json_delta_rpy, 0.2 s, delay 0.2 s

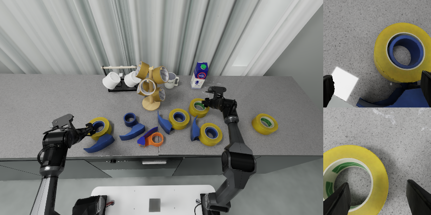R 510 -341 115, 64 -7 -77, -12 -99 0, 56. L 282 358 154, 51 22 -83, 50 -87 8, 99. Camera 0 1 783, 57 -5 -82, -2 -100 4

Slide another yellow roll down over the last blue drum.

{"right": {"position": {"x": -0.3, "y": -0.1, "z": 0.0}}, "left": {"grip": 0.99}}
